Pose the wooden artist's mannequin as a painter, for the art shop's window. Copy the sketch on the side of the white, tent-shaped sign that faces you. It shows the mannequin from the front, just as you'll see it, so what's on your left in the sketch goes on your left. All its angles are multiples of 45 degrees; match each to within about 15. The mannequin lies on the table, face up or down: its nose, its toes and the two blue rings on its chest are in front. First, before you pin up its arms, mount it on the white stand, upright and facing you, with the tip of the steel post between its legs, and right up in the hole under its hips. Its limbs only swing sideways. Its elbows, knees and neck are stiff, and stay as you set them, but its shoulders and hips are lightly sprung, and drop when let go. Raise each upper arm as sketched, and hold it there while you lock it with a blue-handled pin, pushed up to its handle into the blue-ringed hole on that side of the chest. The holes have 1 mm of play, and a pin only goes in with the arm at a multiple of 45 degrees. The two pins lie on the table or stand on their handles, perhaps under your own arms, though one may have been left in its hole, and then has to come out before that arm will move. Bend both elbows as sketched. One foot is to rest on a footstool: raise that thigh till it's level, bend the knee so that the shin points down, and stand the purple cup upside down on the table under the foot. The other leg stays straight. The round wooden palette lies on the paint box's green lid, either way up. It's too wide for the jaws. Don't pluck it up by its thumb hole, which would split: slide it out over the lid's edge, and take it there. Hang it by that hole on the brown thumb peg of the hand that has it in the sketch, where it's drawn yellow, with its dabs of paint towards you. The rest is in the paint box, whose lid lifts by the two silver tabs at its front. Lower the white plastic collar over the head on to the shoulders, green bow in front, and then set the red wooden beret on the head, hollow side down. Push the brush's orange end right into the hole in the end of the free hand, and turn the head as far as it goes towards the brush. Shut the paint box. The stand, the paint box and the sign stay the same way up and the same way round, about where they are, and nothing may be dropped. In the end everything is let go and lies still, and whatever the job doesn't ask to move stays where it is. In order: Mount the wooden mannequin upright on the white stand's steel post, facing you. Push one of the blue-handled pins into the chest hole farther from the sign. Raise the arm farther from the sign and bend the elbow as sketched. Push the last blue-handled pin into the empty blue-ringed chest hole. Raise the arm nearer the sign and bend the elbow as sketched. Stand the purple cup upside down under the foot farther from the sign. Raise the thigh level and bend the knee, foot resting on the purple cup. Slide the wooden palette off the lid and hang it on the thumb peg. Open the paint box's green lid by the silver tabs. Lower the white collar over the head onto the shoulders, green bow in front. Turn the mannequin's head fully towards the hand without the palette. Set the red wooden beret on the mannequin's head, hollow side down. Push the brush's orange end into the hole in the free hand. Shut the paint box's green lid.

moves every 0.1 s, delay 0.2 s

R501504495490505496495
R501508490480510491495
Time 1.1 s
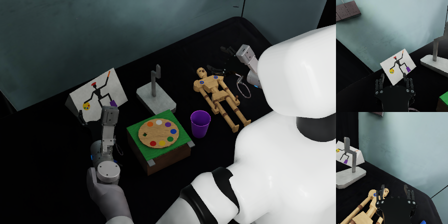C552 R540751509427515567557459572073e645720412 L442755453476517596593531518073e481722315

R499503486479511491491
R499502486479511491493
R498502486478511492491
R497499488479512492494
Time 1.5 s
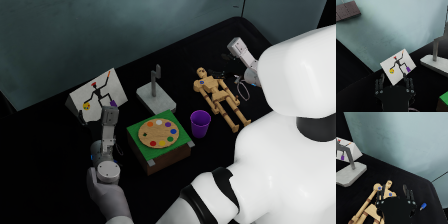C552 R542757505441543568563472572065e644721412 L442755453476517596593531518073e481722315

R496500489479512492491
R495500488479511492494
R496501489478512492491
R496503489478512492494
